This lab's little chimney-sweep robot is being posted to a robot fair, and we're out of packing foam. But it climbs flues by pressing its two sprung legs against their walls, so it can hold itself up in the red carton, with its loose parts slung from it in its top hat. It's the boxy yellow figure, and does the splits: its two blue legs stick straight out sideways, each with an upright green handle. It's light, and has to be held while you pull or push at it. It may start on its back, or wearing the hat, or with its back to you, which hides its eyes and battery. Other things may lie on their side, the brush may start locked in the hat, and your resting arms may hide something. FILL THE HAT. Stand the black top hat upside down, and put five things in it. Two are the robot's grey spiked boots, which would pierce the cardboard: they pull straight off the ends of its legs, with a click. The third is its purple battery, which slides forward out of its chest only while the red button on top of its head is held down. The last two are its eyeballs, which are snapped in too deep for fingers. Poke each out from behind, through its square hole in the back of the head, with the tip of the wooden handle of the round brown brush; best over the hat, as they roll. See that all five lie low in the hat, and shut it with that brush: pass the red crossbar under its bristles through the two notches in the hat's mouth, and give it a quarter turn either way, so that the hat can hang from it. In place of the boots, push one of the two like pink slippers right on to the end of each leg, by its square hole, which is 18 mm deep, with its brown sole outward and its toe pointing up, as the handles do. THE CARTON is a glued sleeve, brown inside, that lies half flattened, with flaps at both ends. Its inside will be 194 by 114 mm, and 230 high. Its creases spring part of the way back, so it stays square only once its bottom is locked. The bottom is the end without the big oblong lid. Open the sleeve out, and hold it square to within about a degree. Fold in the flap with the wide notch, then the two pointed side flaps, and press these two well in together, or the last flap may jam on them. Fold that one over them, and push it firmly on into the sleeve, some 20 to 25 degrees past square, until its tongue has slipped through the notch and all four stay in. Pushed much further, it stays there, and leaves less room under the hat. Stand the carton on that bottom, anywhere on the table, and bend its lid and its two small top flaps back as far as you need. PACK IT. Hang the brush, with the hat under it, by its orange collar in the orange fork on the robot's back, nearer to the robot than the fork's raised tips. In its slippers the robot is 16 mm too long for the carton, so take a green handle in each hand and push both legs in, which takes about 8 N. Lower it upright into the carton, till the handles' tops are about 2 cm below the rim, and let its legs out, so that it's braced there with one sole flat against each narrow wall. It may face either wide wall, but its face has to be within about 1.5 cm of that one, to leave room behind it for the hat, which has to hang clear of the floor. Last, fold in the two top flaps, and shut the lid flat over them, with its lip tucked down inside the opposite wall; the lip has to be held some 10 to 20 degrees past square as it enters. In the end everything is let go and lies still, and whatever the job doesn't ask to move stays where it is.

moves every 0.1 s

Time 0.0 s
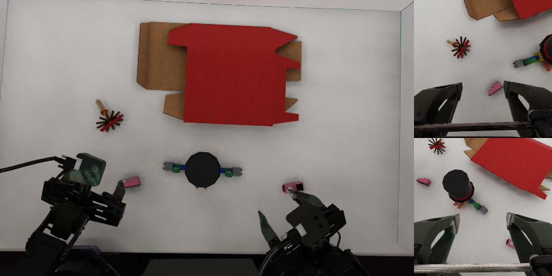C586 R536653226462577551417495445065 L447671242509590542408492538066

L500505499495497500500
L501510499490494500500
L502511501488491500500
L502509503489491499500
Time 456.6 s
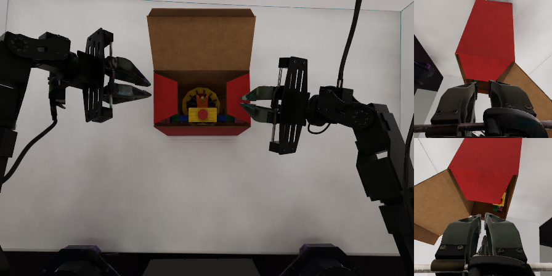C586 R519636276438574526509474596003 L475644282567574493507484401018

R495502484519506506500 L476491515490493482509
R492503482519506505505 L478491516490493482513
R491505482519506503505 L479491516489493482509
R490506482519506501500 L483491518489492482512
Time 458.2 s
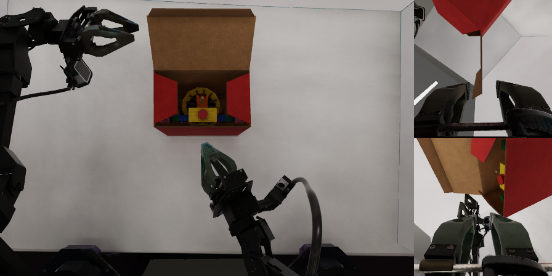C586 R500638253461536585510410543018 L471642309600503500501435424041

R484516492506504485500 L501494502
R487513493504502489500 L500493501
R490512496503502490500 L501493500
R491512497503502490500 L501493500
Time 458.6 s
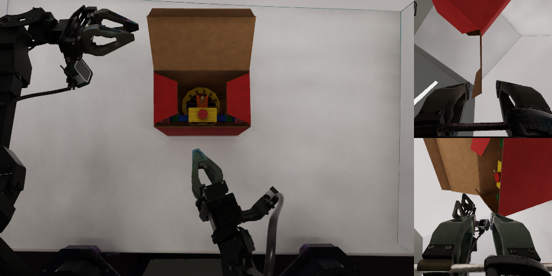C586 R497640251469535588503408538019 L471642309600503500502435424041

R490512496503501490500 L501493500
R490512496503501490500 L501493500
R492512497503501490500 L501493500
R491511497503501491500 L501493500
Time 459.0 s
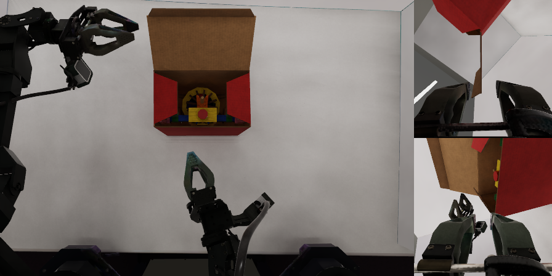C586 R494641250474535590498406535019 L471642309600502500502434425041

R492510497502501491500 L501494500
R494508498502500493500 L500494500
R496508499501499494500 L501495500
R497508499501499495500 L501495499
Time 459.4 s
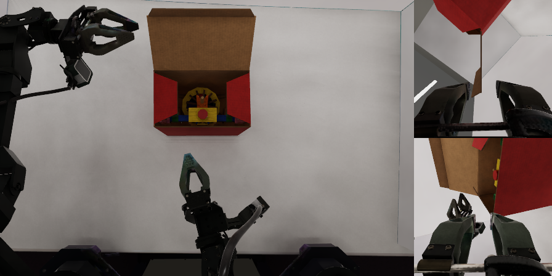C586 R493642249476534591495406534019 L471641309600502500502434425041

R497509500501499495500 L501496500
R497508500501499495500 L501495499
R497508500501499496500 L500495499
R496507499500498496500 L500496500
R496507499500498496500 L500496500
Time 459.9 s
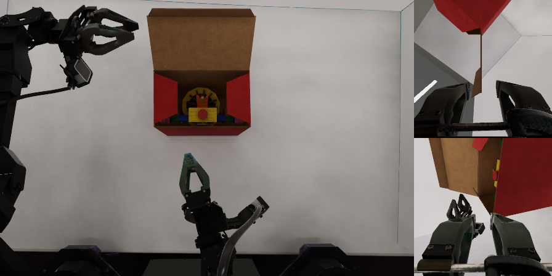C586 R493642249476535591495406534019 L471641309600502500502434425041

R497507499500498496500 L501495499
R497507500501499496500 L501495499
R497506500501499496500 L500495500
R497506500501498496500 L501495499
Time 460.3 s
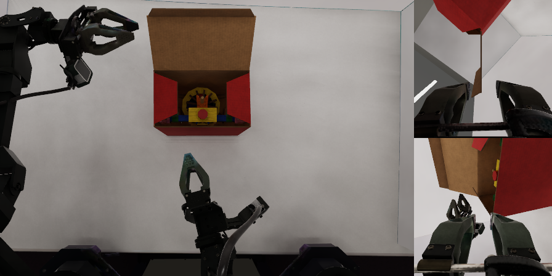C586 R493642249477535591495406534019 L471641309600502500502434425041

R496507499501498496500 L501495499
R497507500501499496500 L501495499
R497507500501499496500 L501495499
R497507500501499496500 L501495499
R497507499501498496500 L501496500
R496507499501498496500 L500496500
R497507499500498496500 L500497500
R497507499500499496500 L500497500
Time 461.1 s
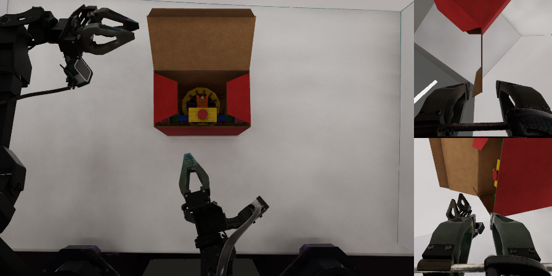C586 R493642249476535591495406534019 L471641309600502500502434425041

R497507499500499496500 L500498500
R497507499501498496500 L500497500
R497507500501498496500 L500497500
R497507500501498496500 L500497499
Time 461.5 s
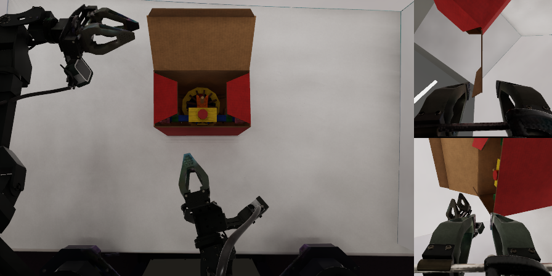C586 R493642249476534591495406534019 L471641309600502500502434425041

R498507499501499496500 L500497499
R498508500500499496500 L500497499
R498508499500499496500 L500499500
R497507499501498496500
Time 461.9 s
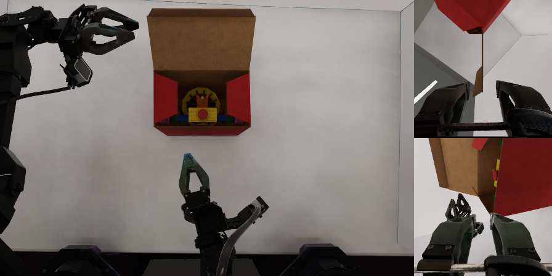C586 R493642249477535591495406534019 L471640309600502500502434425041

R497507500501498496500
R497507500501499496500
R498508499500499496500
R498508500500499496500
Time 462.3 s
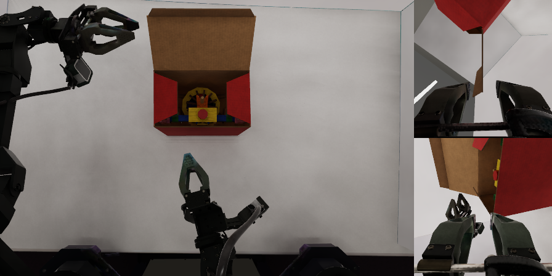C586 R493642249477534591495406534019 L471640309600502500502434425041

R497508500500499496500
R497508499501498496500
R497508499501498496500
R497508500501498496500
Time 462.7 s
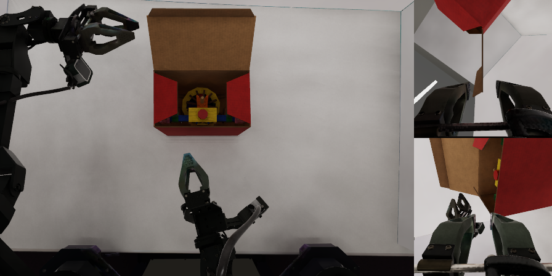C586 R493642249476534591495406534019 L471640309600502500502434425041

R497509499500498496500
R498508499500499496500
R498509499500499496500
R499509500500499495500
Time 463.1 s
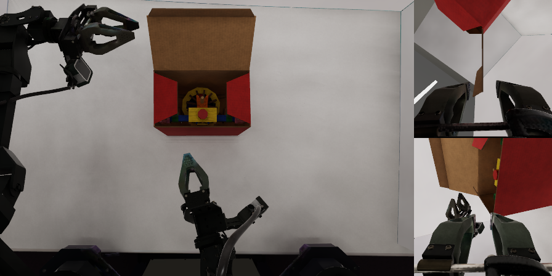C586 R493642249476535591495406534019 L471640309600502500502434425041

R498509499501499495500
R498508500501499496500 L508501500
R498507500501498496500 L515501500
R497508499500498496500 L519502500
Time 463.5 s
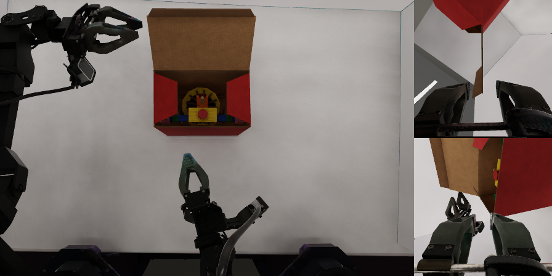C586 R493642249476534591495406534019 L474640309600503500502434425041

R498509499500499496500 L514502500
R498508500501499496500 L511503500
R498507500501499496500 L508503501
R498508500501499496500 L508504500
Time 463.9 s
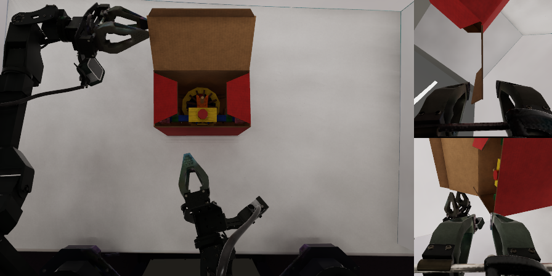C586 R493642249476534591495406534019 L478640309600503500502435424041

R498508499500498496500 L508504500
R498508499500498496500 L508504500
R498509499500499495500 L508504500
R498508499501499495500 L507504500
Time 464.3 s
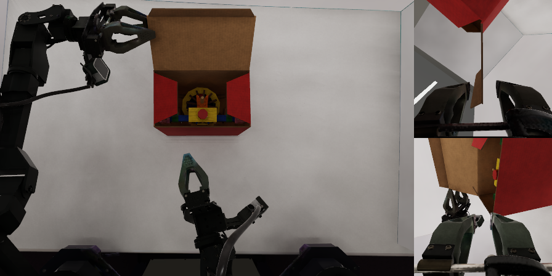C586 R493642249476535591495406534019 L481640310600503500502435424041

R498507500501498495500 L505505500
R497508499501498496500 L503503500
R498508499501498496500 L501503499
R498507500501499496500 L499504500499500500460
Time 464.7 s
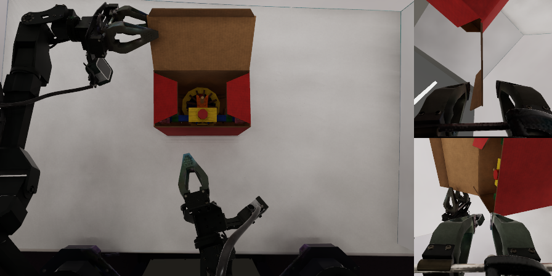C586 R493642249476534591495406534019 L482640310600503500502435424034

R498509500500499495500 L500504499499501500460
R498509499500499496500 L500504499499501500474
R498509499500498495500 L500504500499501500494
R498508499501498495500 L500505500
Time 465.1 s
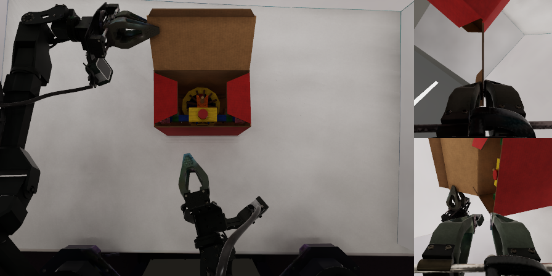C586 R493642249476535591495406534019 L482640309600502499501435424003

R498507500501499496500 L499505501
R498508500501498496500 L498505501
R498508500501499496500 L499505501
R498508500500499496500 L498505501
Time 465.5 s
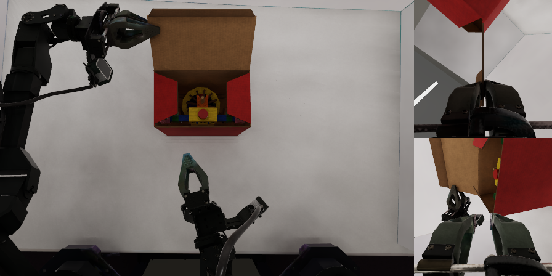C586 R493642249476534591495406534019 L482640309600502499501435424003

R498508500500499496500 L498505501
R498508500500499496500 L499505501
R498508500501498495500 L499505501
R498508500501498495500 L499506500
R498508500501499496500 L498506501
R498508500500499496500 L498505501
R498508499500499496500 L498505501
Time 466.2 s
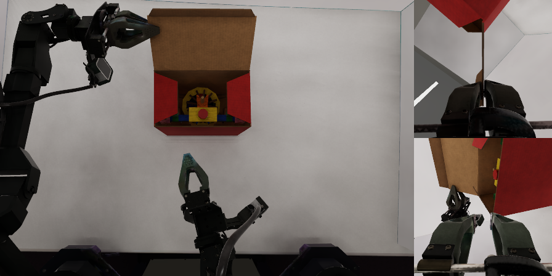C586 R493642249476534591495406534019 L482640309600502499501435424003

R498508500501499496500 L499506501
R498508500501498496500 L498506501
R498507500501498496500 L499506501
R498508500500499495500 L498506501
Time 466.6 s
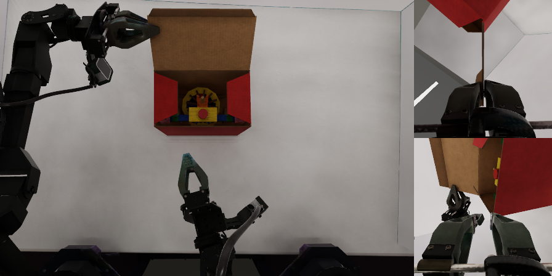C586 R493642249476534591495406534019 L482640309600502499501435424003

R499508500500499496500 L499506500
R499508500500499496500 L498506501
R498508500501499496500 L498505501
R499508500501499496500 L498506501
R498508500501499496500 L498506501
R498508500500499496500 L499506501
R498508499500499496500 L499506501
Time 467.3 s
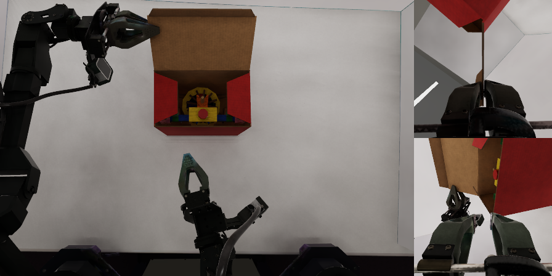C586 R493642249476534591495406534019 L482640309600502499501435424003

R498508499500498496500 L498506501
R498508499501498495500 L498506501
R498507500501498495500 L498506501
R498508500501499495500 L498505501
R498508500501499496500 L499506501
R498508500501499496500 L499502496507500500499
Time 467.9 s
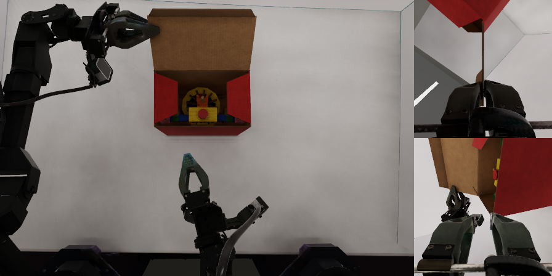C586 R493642249476534591495406534019 L482640309600502499501436423003

R498508499501498495500 L498500491514500500499
R497508500501498495500 L499498487519500500499
R498508499500498496500 L499498485520500500499
R498508499500498496500 L499498484521500500499
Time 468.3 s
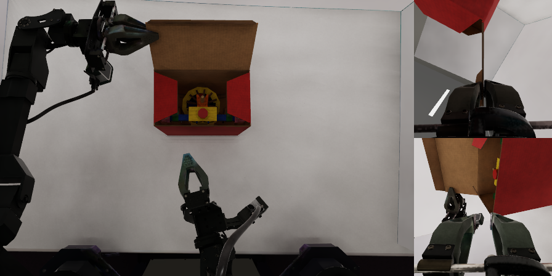C586 R493642249476534591495406534019 L482637305600502499500456410003

R498508500501499495500 L499499484521499500499
R499508500501499495500 L499500483520499500499
R499508500501499495500 L499502483519500501499
R498508499500498496500 L499502483520500500499
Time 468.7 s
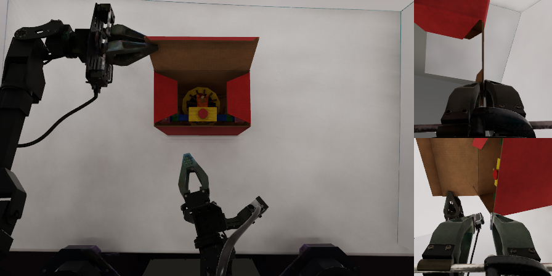C586 R493642249476534591495406534019 L482635300600502500500482402003

R498508499500499495500 L500503482520500500499
R498508500501499495500 L499504482521500501499
R498507500501499496500 L499506481520500501499
R497507500501498496500 L499506482520500500499
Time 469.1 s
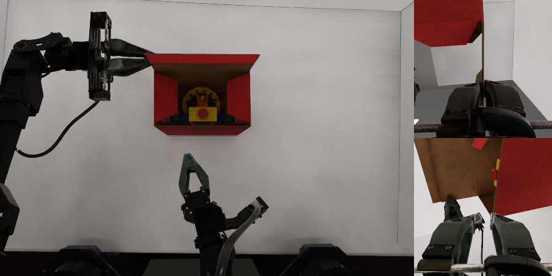C586 R493642249477535591495406534019 L482635294600501500500509400003

R497507500501498496500 L499508481520500500499
R498508500501499496500 L498510481520500500499
R498508500500499496500 L499510482521500501499
R498507500501499496500 L499511482520500500499
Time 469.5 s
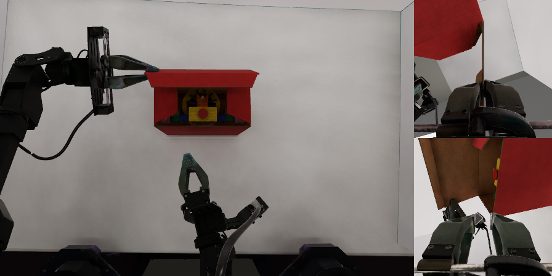C586 R493642249476534591495406534019 L482636288600501500500536407003

R498508500500499496500 L500513482520500500499
R498508499501498496500 L499514482520500500499
R498508499501498496500 L499515483520500501499
R497508500500498496500 L499516484520500501499
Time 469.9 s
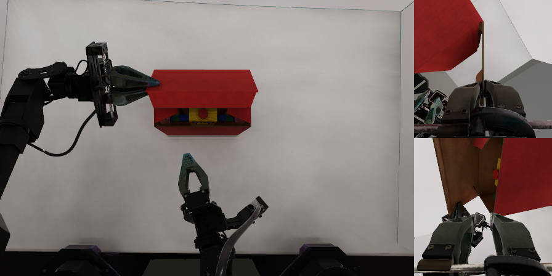C586 R493642249476534591495406534019 L482639283600501501500560420003

R498509499500499495500 L499517484520500500499
R499508500500499496500 L499518485520501500499
R498508500501499496500 L499519486520500500499
R498507500501499496500 L499515489512501501499
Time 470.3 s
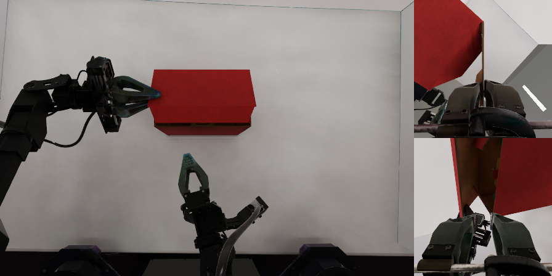C586 R493642249476534591495406534019 L482642279600500501500578437003

R498507500501498496500 L499515491511500501499
R498508499500498496500 L499515491512500500499
R498508499500499496500 L499517491512500501499
R499508500501499496500 L499514494507500501499
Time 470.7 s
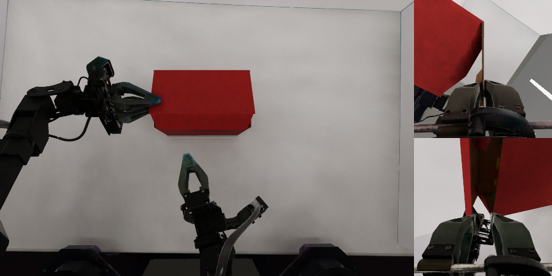C586 R493642249476535591495406534019 L482645277600500501500586449003

R499507500501499496500 L499513495507501501499
R498508500501499496500 L499514494508501500499
R498508500501499496500 L499515494509501500499
R498508499500499496500 L499516494509500500499
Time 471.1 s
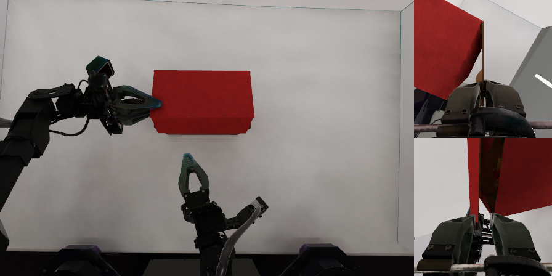C586 R493642249476534591495406534019 L482646275600501500500591458003

R499508500500499496500 L499515495507500500499
R498508499500498496500 L499513497503500500499
R498508499501498495500 L499511498
R498507500501498496500 L499512498
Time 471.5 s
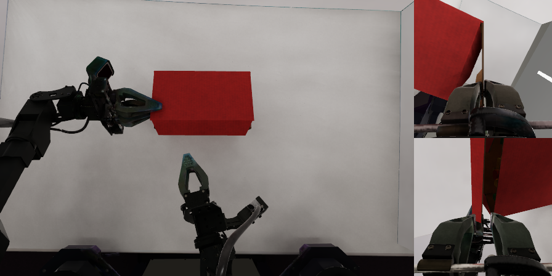C586 R493642249476535591495406534019 L482647275600500500500593462003

R498508500501498495500 L499511498
R498507500501499496500 L499511499
R499508500501499495500 L499511499
R499508500500499496500 L499511498
R499508500500499495500 L499511498
R498508499500499496500 L499511499
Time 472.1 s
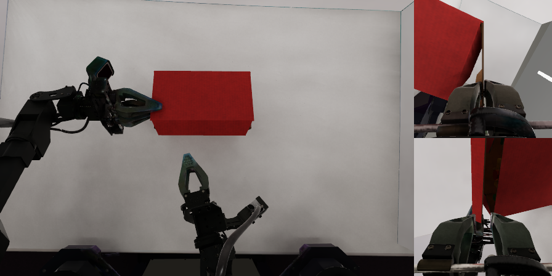C586 R493642249476535591495406534019 L482647275600500500500593463003

R498508500501499496500 L499511499
R498508500501499496500 L499511499
R498508500501498496500 L499511498
R498508499501498496500 L499511499
R498508499500499496500 L499511499
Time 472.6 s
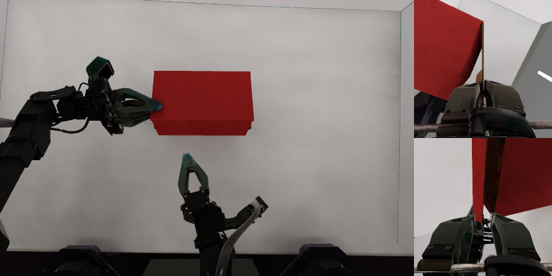C586 R493642249476534591495406534019 L482647275600500500500593463003

R498508500500499496500 L499511499
R498508499500499496500 L499511498
R498508500501499496500 L499511499
R498508500501499496500 L499512498
R498508500501498495500 L499511499
